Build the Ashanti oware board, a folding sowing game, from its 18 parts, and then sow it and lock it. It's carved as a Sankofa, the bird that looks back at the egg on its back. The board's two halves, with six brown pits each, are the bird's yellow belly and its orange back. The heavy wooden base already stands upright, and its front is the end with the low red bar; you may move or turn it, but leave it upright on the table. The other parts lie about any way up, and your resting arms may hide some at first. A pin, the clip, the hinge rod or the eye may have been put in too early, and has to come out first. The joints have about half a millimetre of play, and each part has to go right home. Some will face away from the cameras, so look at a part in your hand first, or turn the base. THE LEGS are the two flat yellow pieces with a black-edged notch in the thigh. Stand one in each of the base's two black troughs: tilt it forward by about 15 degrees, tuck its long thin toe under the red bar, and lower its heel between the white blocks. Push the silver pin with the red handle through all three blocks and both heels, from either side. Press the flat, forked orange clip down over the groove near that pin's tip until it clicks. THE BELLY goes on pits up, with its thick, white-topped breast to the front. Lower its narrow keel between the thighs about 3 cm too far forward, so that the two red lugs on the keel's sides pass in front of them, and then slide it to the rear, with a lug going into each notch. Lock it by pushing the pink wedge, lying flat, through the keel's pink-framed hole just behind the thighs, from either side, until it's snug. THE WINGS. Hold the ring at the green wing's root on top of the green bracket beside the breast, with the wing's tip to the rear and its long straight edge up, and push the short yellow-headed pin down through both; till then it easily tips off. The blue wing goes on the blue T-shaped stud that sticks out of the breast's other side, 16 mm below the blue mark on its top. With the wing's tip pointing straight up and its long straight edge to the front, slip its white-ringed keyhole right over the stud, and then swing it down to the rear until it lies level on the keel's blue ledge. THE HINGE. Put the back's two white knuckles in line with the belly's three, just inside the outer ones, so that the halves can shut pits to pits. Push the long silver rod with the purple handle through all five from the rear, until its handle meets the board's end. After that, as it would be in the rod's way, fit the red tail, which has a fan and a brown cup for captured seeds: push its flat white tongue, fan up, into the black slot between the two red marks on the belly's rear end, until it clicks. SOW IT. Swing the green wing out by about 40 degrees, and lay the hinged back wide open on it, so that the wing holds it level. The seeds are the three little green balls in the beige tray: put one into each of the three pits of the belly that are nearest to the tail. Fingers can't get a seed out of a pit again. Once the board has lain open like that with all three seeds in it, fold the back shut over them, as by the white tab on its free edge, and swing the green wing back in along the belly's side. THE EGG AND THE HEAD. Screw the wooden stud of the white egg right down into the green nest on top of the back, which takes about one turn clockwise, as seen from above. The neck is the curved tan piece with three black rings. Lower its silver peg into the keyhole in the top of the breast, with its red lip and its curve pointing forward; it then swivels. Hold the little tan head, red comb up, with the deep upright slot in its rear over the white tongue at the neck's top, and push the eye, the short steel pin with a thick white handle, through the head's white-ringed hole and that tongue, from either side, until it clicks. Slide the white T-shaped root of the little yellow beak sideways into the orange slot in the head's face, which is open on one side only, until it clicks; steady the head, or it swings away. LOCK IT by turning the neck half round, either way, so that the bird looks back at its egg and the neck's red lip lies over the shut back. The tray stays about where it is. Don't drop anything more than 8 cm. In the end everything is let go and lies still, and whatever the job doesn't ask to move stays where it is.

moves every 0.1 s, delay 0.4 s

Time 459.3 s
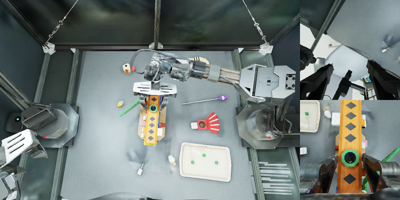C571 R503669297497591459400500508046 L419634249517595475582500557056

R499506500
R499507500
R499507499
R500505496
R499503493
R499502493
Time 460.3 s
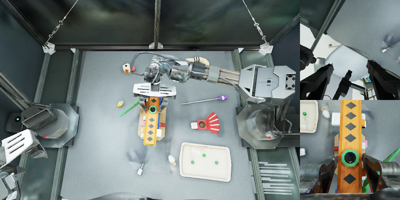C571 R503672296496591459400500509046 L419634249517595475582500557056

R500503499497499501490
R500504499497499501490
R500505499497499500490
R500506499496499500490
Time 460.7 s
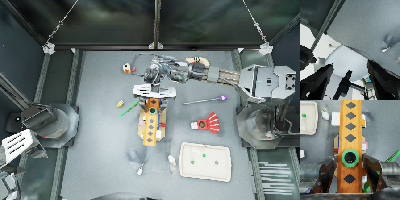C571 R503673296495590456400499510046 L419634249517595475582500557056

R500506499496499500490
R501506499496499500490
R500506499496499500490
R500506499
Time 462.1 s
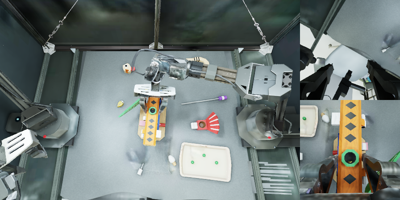C571 R503675296495586450401500510046 L419634249517595475582500557056

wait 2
R500501499501499500515
R500500499500499500515
R500501499500500500513
R500499502
R500499505
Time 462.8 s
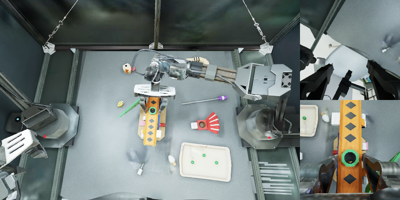C571 R503675296495586450400499509046 L419634249517595475582500557056

R500498504
R500498504
R500493506
R500488508
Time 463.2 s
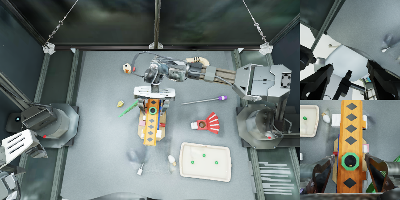C571 R503676295496586450400500508059 L419634249517595475582500557056

R500481511
R500476513
R500475514
R500475514
R499482509
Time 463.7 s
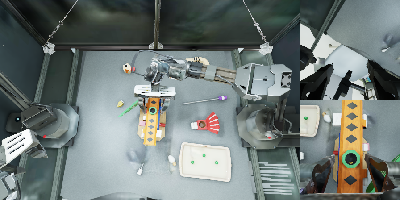C571 R503674297496586450400500508059 L419634249517595475582500557056

R498490504
R498496503
R498498501
R498498501
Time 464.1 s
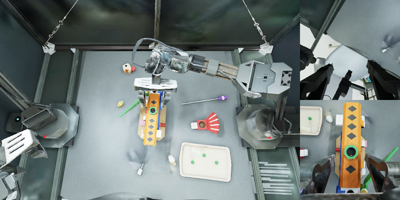C571 R504667301495586450400500508059 L419634249517595475582500557056

R498497501
hold
hold
hold
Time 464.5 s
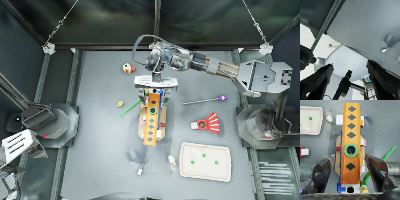C571 R504666301495586450400499509059 L419634249517595475582500557056

hold
hold
R501494503501501500500
R502488506501503499500
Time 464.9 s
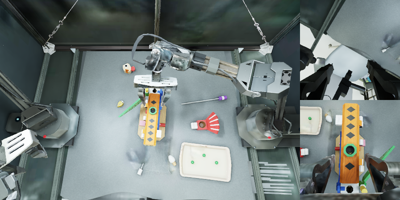C571 R503666301495586450400499509059 L419634249517595475582500557056

R506487511502507497500
R510488514503510496500
R514490517504514495464
R518490517505516494464
R522496516506518493477
R525500516506519493495
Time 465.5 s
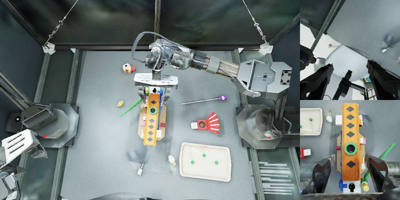C571 R505663305495588452402504518053 L419634249517595475582500557056

R527504516506519492500
R529506515507519492500
R531509515507519492500
R532512514507519493500
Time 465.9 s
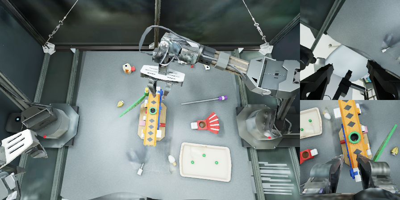C571 R511663309494591458408510537025 L419634249517595475582500557056

R534515513507520493500
R536516512508520493500
R539518512508519493500
R540520511508518493500
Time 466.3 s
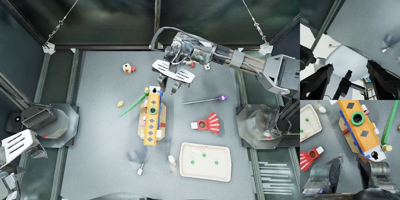C571 R521666315494595468422515561025 L419634249517595475582500557056

R539521509507517493500
R536521507506514494500
R525516505504509496500
R522514503503508497500
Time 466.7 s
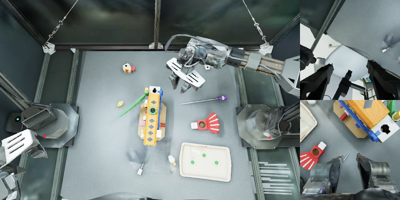C571 R532671318495597477438515577025 L419634249517595475582500557056

R521514502503507496500
R521513503503507497500
R515510502502504497500
R513509501502503497500
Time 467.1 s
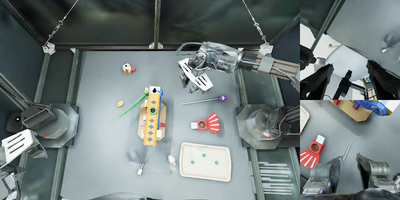C571 R541676321496599484452512587025 L419634249517595475582500557056

R514510500501503497500
R513510500501503498500
R513509501501503498500
R511507500501503498500
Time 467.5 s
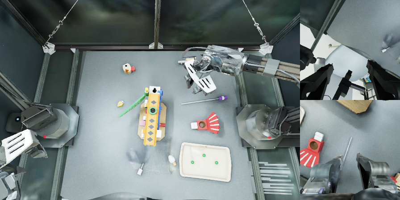C571 R545678322497599487457511590025 L419634249517595475582500557056

R511508500501503497500
R511509500501502497500
R511509500501502497500
R509507500
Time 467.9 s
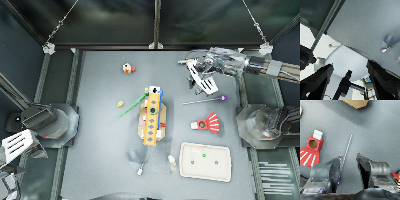C571 R547680322498599488460510591025 L419634249517595475582500557056

R507506500
R506505500
R506505499
R506505499
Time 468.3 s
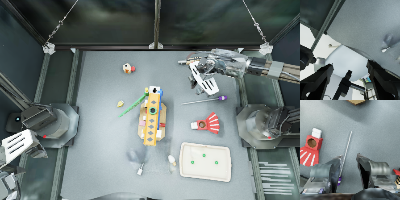C571 R549681322498599490462509592025 L419634249517595475582500557056

R504504500
R502502500
R502501500
hold
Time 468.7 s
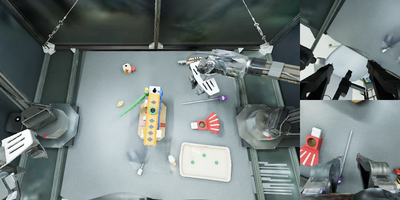C571 R550682322499599490462509592025 L419634249517595475582500557056

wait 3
R505504500501501500500
R509506501501503500500
R515510502503506499500
R520514502504508498500
R526519500505508498500
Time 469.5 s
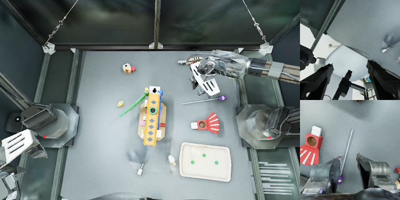C571 R551683321500599490463510592025 L419634249517595475582500557056

R531523500505509498500
R522516500503506498500
R520517500503505499500
R522521498503506498500
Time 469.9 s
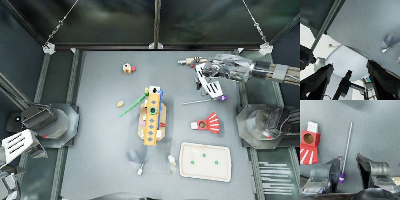C571 R558687322501600494472506596025 L419634249517595475582500557056

R522524498503505498500
R519525497502504499500
R511517498
R505515499
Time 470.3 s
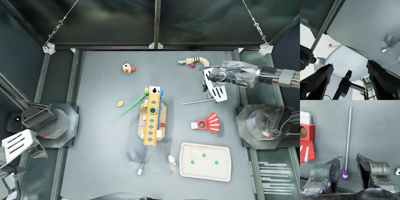C571 R566694322503600498480502598025 L419634249517595475582500557056

R502516499
R501514498
R501514498
R502514497
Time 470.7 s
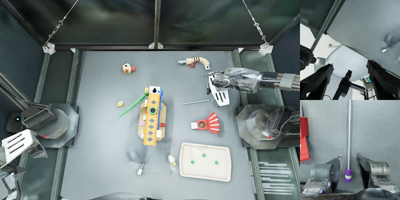C571 R570700321503600501484500599025 L419634249517595475582500557056

R501513497
R501512498
R502512498
R502510497
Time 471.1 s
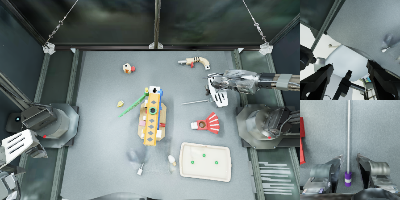C571 R570704321502600501485500599025 L419634249517595475582500557056

R502510497
R502511498
R502510497
R501507497
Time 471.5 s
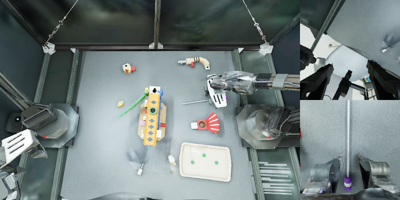C571 R570706322502600501485500599025 L419634249517595475582500557056

R502504497
R502504497
R502504497
R501503497
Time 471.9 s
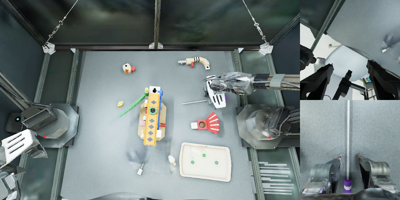C571 R570708322502600501485499599025 L419634249517595475582500557056

R501503498
R500502499
hold
hold
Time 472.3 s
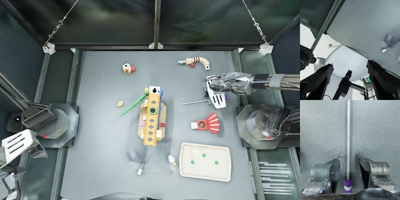C571 R571709321503600500485500599025 L419634249517595475582500557056

hold
hold
R500500500500500500476
R500500500500500500476
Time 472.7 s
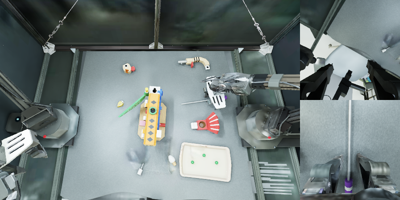C571 R571709321504600500485501599025 L419634249517595475582500557056

R500500499500500500489
hold
hold
hold
R500495500
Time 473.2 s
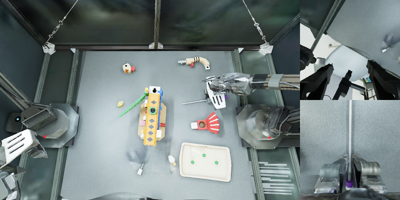C571 R571709321504600500485500599005 L419634249517595475582500557056

R500491500
R499486501
R498482502
R497481502
R495481503
R494486504
R494491504
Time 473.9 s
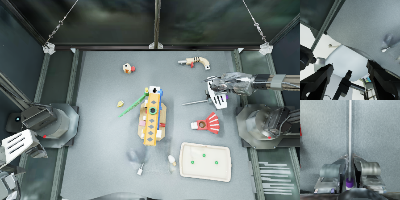C571 R572707320505600499484501599005 L419634249517595475582500557056

R495494504
R494495504
R495495503
R495495504
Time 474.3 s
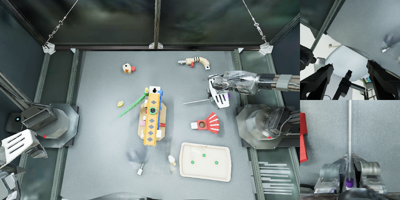C571 R572703320505600499484501599005 L419634249517595475582500557056

R496496503
R498498502
R499499502
hold
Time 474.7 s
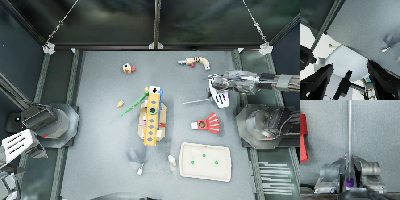C571 R571702320504600500484501599005 L419634249517595475582500557056

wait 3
L503496502501499499500
L507492504503498498500
R498493500 L513493506506496497500
R496487501 L519496508509493496500
R490478500499503502496 L526501511512491495479
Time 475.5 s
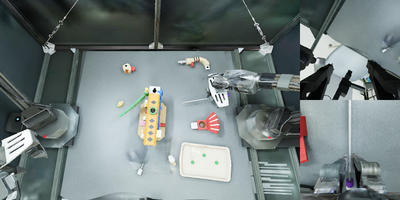C571 R571702321503600500484500599005 L419634249517595475582500557056

R486473499498505503496 L530503513514489494479
R479469497496507506496 L531504515514488494488
R475468494494509507496 L531504516514489493500
R477473494495508506496 L525503513511491494500
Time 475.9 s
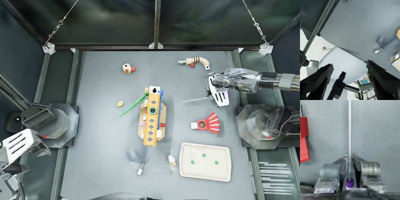C571 R569698321503600500485501599005 L425633252522597486579490561048

R476474493494508507496 L523502513510491494500
R473473491493509508496 L523502514511491494500
R470472490492509509496 L524502515511491494500
R470471489491508510496 L524501515511492493500
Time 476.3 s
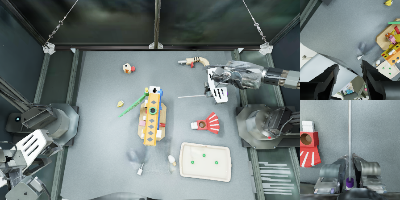C571 R562687320495600494493505600005 L434635256529596506571475566036

R469470488490508510496 L524501516512491493500
R470472488490508510496 L523501516512492493500
R470472488490508509496 L523501516512492493500
R470472487489508509496 L523501517513492492500
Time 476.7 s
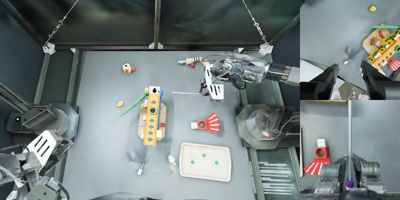C571 R552678317484598487502514599005 L442637260534592521564461567036

R471473487489507509496 L522500517512493492500
R471472486489506509496 L521500517513494493500
R470471486488506509496 L521500518514493493500
R471472485488505509496 L520499517513493493500
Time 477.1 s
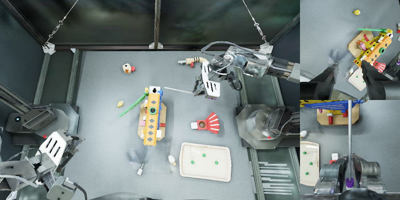C571 R542668314471593478508526596005 L450637264539585537555447564036

R472471484488505509496 L520499516513494492500
R471469484487505509496 L521498517514495492500
R473470484487504509496 L519498516514495492500
R473470484487504509496 L520496516514496491500
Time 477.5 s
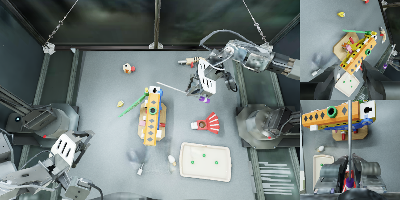C571 R533658310459586469511539592005 L457637268542575551548434558036

R473468484486504509496 L521495515514496491500
R475469484487503508496 L519495514513497492500
R475469484486503508496 L519494514514497492500
R474467483484503509496 L520493514515498491500
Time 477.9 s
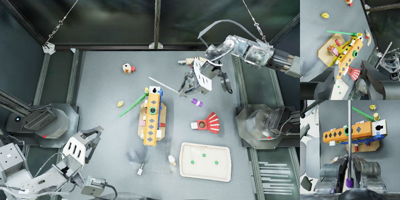C571 R525648306448576460511552585005 L464637272546562564540422548036

R477470485486502508496 L518494512514498491500
R477469485485502509496 L520493511515499491500
R476466485483502509496 L522492510517500491500
R481473487486502507496 L517492509513500492500
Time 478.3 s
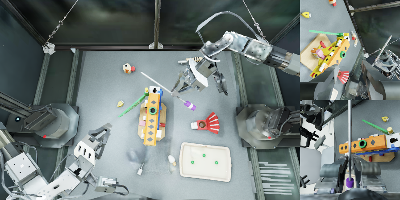C571 R516638302440564452507565576005 L471636275549547574533412534036

R482476488486502507496 L518493508514501492500
R481476487485502507496 L522491507516502491500
R480478488485502508496 L527492505519503490500
R481483488485501507496 L528492504520505490500
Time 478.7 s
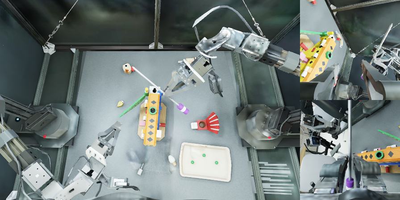C571 R509627298433548444501577564005 L479635277553528580526405516036

R484494489488501505496 L528493501520506491500
R486503489490501504496 L528494500519507492500
R491509491493501502496 L527496498518508493500
R495513492495501500496 L525497498517508494500
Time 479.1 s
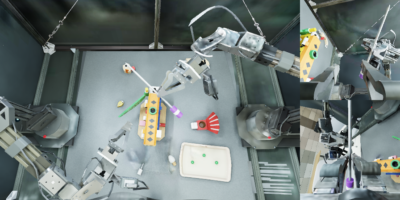C571 R504622296429535439496585553005 L488634277559508581519402496036

R498509494496501499496 L522497498514508495500
R499504495497500499496 L518498499511507496500
R499501496 L512497501507504496500
R500500496 L510496503505503497500
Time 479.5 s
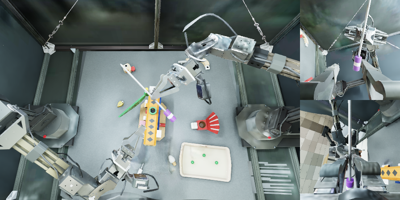C571 R501625294426528438493588548005 L499634275567485573512405470036

R499500496 L508496504505503497500
R499500495 L507495504504503497500
R499501496 L505495505503502497500
R500500498 L505494506502501497500
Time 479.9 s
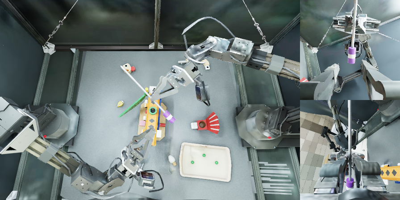C571 R501625294426528438494588548005 L504635273571478567509408461036

L504493507501501497500
L504492508
L503492507500500497500
L501492506499500497500
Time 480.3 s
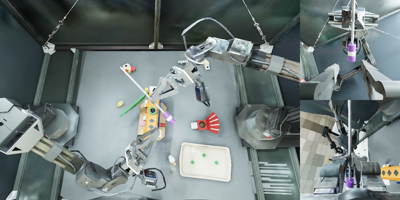C571 R500625293427527438493588546005 L507636273573475563507410456036

L499491505499500497500
L498490504499500496500
L497490505499499496500
L497491505499499496500
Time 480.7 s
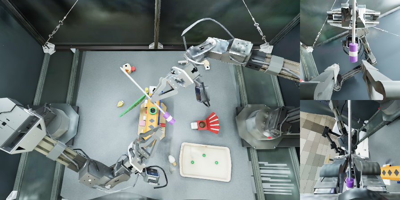C571 R500625293427527438494589546005 L509636275574475563508411455036

L498491505499499497500
L498492502
L498494502
L498495501
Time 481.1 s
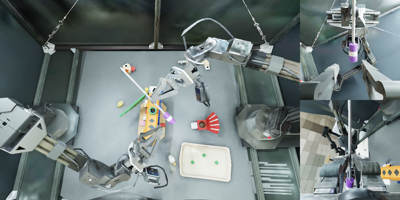C571 R500625293427527438494589546005 L509636275573474563507411455036

L499497500
hold
hold
hold
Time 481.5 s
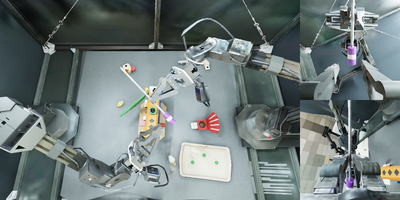C571 R500625293427527438494589546005 L509634276573473563505411455036

L504498503
L507497507
L510496509
L511495509499501500500
L508496506
L507497504
L506497503
